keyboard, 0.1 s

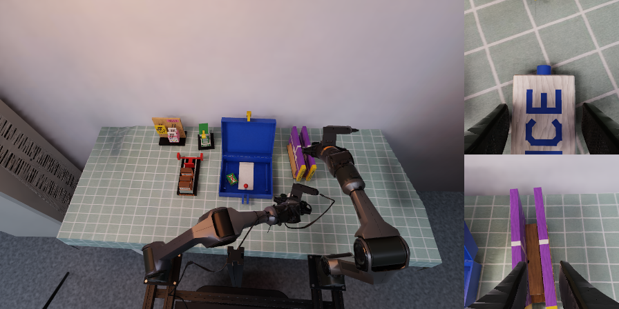R 296 819 510, 1 73 69, 100 1 -3, 23. L 224 1032 373, 21 86 46, 92 -2 -39, 54. Camera 1053, -2 86 50, 100 2 0

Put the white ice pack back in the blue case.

R> x1 L> x9
